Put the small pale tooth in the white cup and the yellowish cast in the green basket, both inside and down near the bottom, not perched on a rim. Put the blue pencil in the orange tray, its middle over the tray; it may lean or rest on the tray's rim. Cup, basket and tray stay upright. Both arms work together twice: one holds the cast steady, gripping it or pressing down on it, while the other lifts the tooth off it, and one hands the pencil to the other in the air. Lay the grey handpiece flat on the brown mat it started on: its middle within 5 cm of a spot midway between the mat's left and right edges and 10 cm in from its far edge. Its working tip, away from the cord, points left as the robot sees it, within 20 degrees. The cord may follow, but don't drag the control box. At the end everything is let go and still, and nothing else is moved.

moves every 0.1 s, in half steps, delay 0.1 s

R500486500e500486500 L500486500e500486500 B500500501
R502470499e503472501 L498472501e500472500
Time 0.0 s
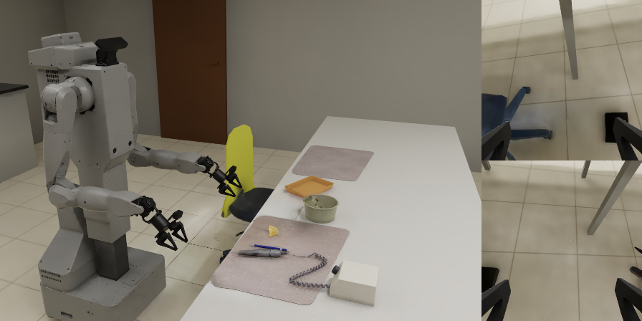C519 R440723647570563466465489407090e303692710 L498722779577561479462516409089e354692829 E500538

R502456499e503460501 L500458500e500460500
R502452499e502456499 L500454500e500456500
R501452497e502454499 L500454500e500454500
R501452497e502454499 L498456501e498454501
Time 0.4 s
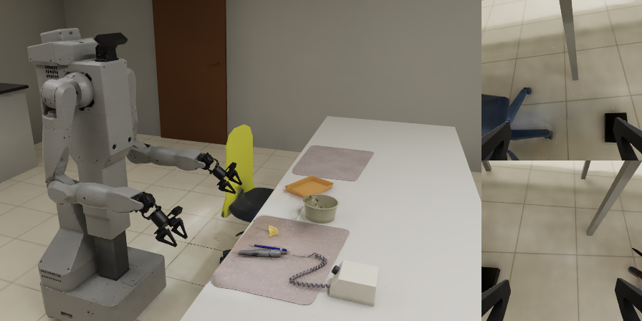C519 R440718648570563466465489407090e303687710 L498717779577561479462516409089e354687829 E500538

R502450499e502454499 L498454501e498454501
R504450498e502454499 L498454501e500454500
R504452498e503454501 L500454500e500454500
R502450499e503454501 L500454500e500454500
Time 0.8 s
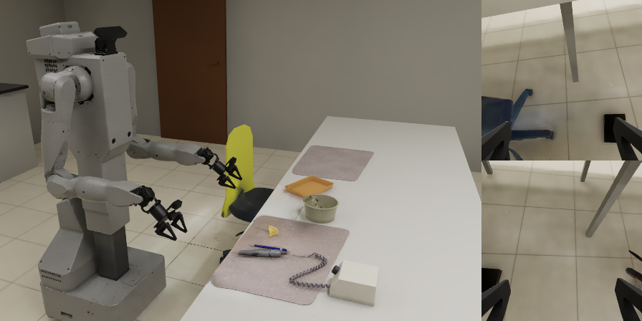C519 R440711648570563466465489407090e303680710 L498710779577561479462516409089e354680829 E500538

R502450499e502456499 L500454500e500456500
R502452499e502456499 L500454500e500456500
R501452497e502454499 L500454500e500454500
R501452497e503454501 L498454501e500454500
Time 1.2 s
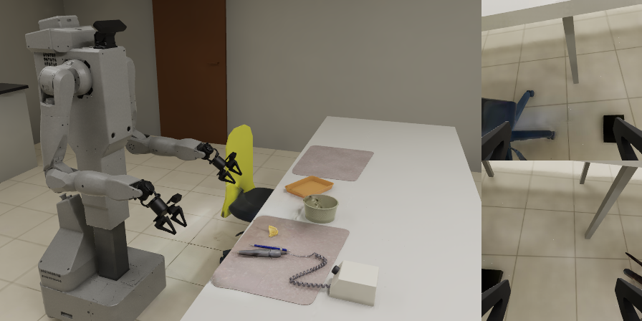C519 R440704648570563466465489407090e303673710 L498703779577561479462516409089e354673829 E500538

R502450499e503454501 L498454501e498454501
R502450499e502454499 L500454500e500454500
R504452498e502454499 L500454500e500454500
R501452497e502454499 L500454500e500454500
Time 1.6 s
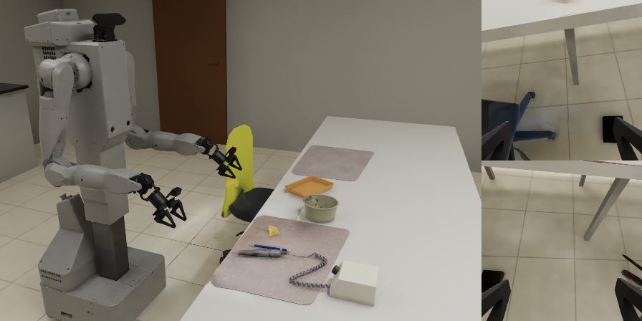C519 R440697648570563466465489407090e303666710 L498696779577561479462516409089e354666829 E500538

R501450497e502454499 L498454501e498454501
R502450499e503456501 L498454501e498456501
R502452499e503456501 L499454498e500456500
R504452498e502454499 L500454500e500454500
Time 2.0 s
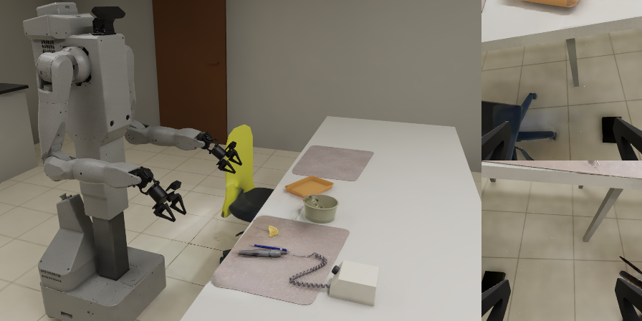C519 R440690648570563466465489407090e303659710 L498689779577561479462516409089e354659829 E500538

R502452499e502454499 L500454500e500454500
R502450499e502454499 L500454500e500454500
R502452499e503454501 L500454500e500454500
R504452498e503454501 L500454500e500454500
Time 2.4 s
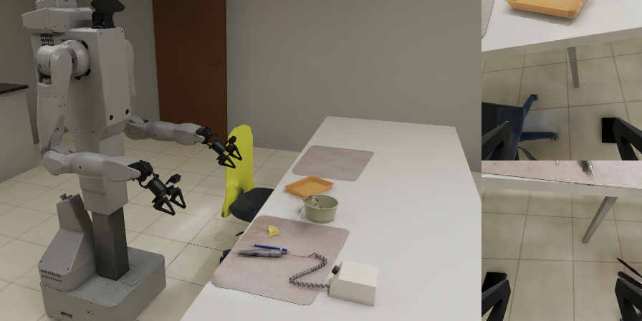C519 R440683648570563466465489407090e303652710 L498682779577561479462516409089e354652829 E500538

R501450497e502454499 L497454499e498454501
R501454497e502458499 L498458501e498458501
R502470499e502472499 L500472500e500472500
R504482498e503486501 L500484500e500486500
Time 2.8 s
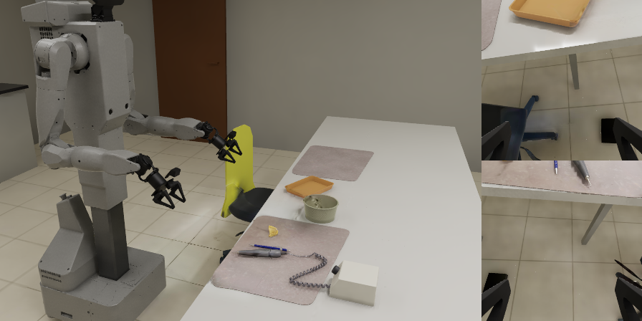C519 R440677648570563466465489407090e303646710 L498675779577561479462516409089e354645829 E500538

R504490498e503494501 L500494500e500494500
R502492499e502496499 Le500496500
R502494499e502498499 Le500498500
R501494497 L500496500
R502494499
R502494499
R500496500
R500496500
R500496500
hold
R500496500
R500496500
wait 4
B505500500
B510501500
B515501500
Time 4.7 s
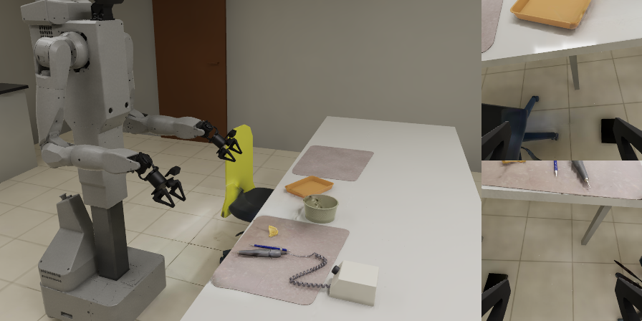C519 R440676647570563466465489407090e303645710 L498674779577561479462516409089e355644829 E500538

B518501501
B519502501
B519502500
B519502500
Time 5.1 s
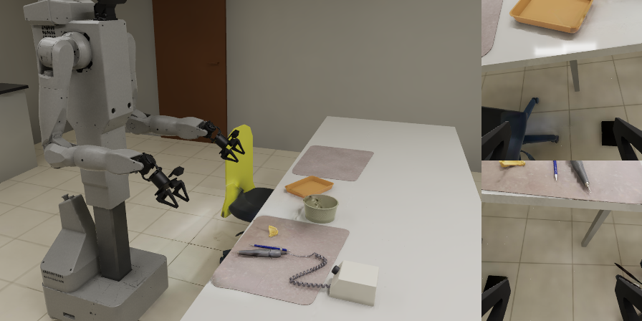C519 R444676646570563466465489407090e307645709 L502674778577561479463516409089e358644827 E500538

B520503500
B520503500
B520503500
B520503500
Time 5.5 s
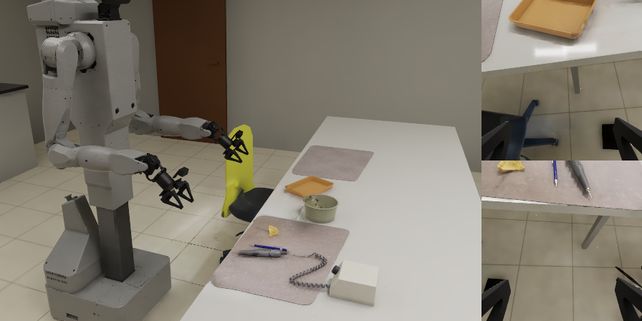C519 R449676644570563466465489407090e312645707 L507674776577561479463516409089e363644826 E500538

B520503500
B520503500
B520503500
B520502500
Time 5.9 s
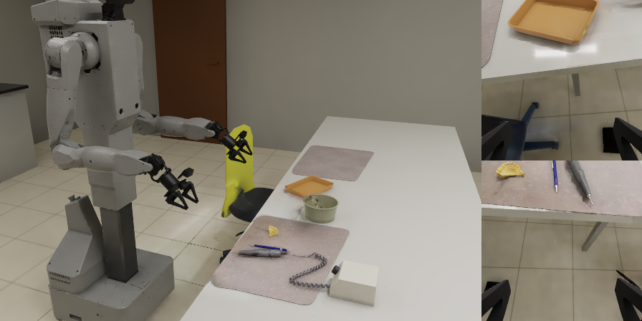C519 R454676643570563466465489407090e317645705 L512674775577561479463516409089e368644824 E500538

B519502500
B519502500
B519503500
B520503500
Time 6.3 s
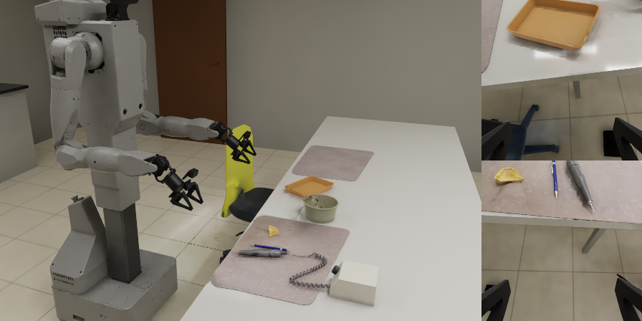C519 R459676641570563466465489407090e321645704 L516674773577561479463516409089e373644822 E500538

R500496500 B520503500
B520503500
B520503500
B520503500
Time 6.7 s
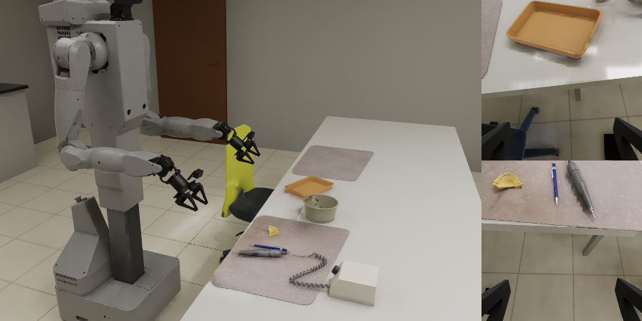C519 R464676639570563466465489407090e326645702 L521674771577561479463516409089e377644821 E500538

B520503500
B520502500
B520502500
B520502500
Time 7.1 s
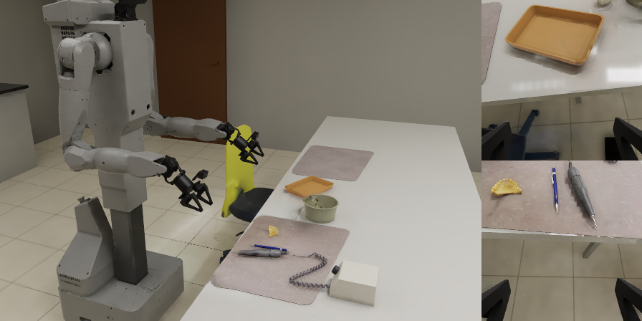C519 R469676638570563466465489407090e331645701 L526674770577561479463516409089e382644819 E500538

B519503500
B519503500
B519503500
L500496500 B520503500
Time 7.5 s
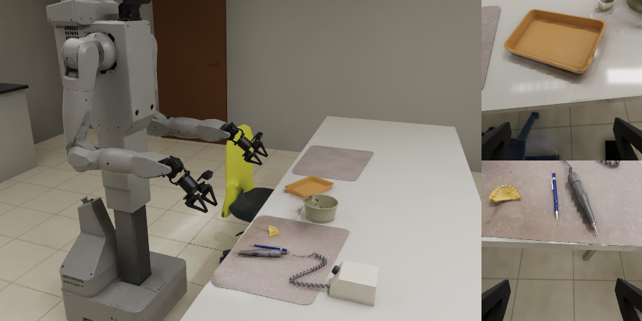C519 R473676636570563466465489407090e336645699 L531674768577561479463516409089e387644817 E500538

B520503501
B520503500
B520503500
B520503500
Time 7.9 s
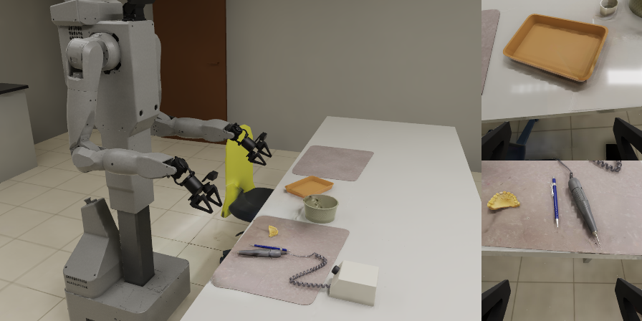C519 R478676635570563466465489407090e341645697 L536674766577561479463516409089e392644816 E500538

B520502500
B520502500
B520502500
B520503500
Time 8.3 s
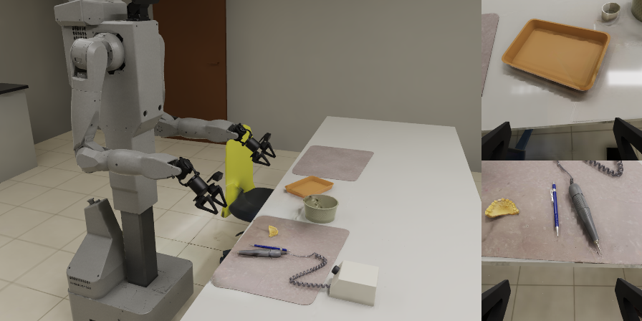C519 R483676633570563466465489407090e346645696 L540674765577561479463516409089e397644814 E500538

B519503500
B519503500
B519503500
B520503500
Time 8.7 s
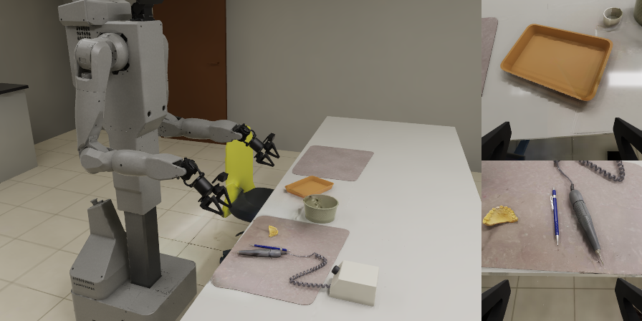C519 R488676631570563466465489407090e351645694 L545674763577561479463516409089e402644813 E500538

B520503500
B520503500
B520503500
B520502500
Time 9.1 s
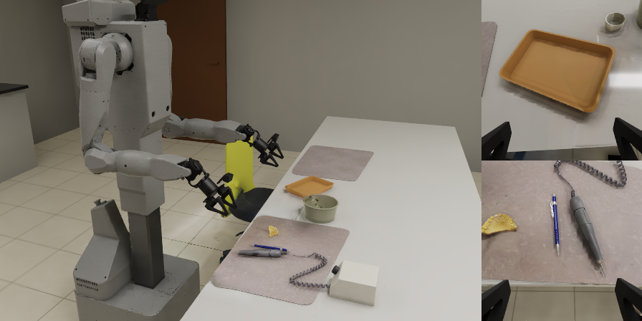C519 R493676630570563466465489407090e355645692 L550674762577561479463516409089e407644811 E500538

B520502500
B520502500
B520503500
B519503500
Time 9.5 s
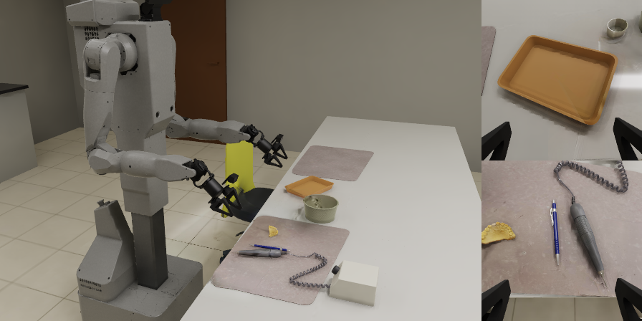C519 R498676628570563466465489407090e360645691 L555674760577561479463516409089e411644809 E500538

B519503500
B519503500
B520503500
B520503500
